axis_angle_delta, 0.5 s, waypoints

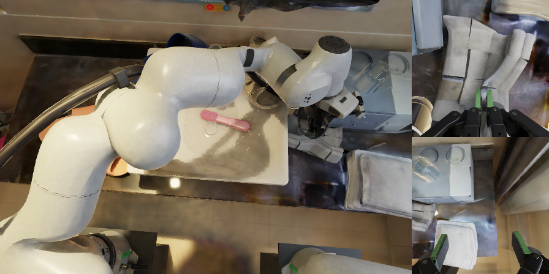R 350 -650 398, 49 1 -87, 0 -100 -2, 91. L 413 -296 86, -24 -16 -96, -97 -4 25, 10. Camera 70 -3 946, 33 4 -94, 8 -100 -2

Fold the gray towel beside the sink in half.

left position: 2.5 -0.8 0.2; rotation: -0.38 0.83 -0.40 3.9; gripper: 0.0
